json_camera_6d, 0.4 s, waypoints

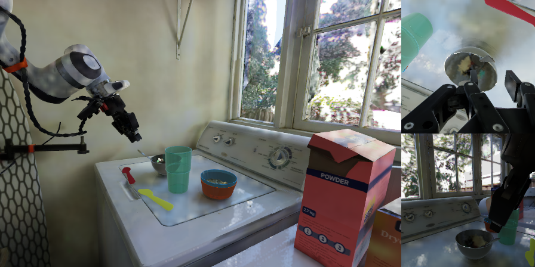R -241 19 744, 47 84 28, -70 16 70, 35. Camera 301, 5 -99 -16
{"arm": {"position": [-0.241, 0.019, 0.744], "rotation": [-0.538, 0.522, -0.662, -0.700, 0.161, 0.696], "gripper": 0.035}}

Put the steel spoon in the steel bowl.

{"arm": {"position": [-0.262, -0.041, 0.723], "rotation": [-0.536, 0.502, -0.679, -0.708, 0.171, 0.685], "gripper": 0.084}}
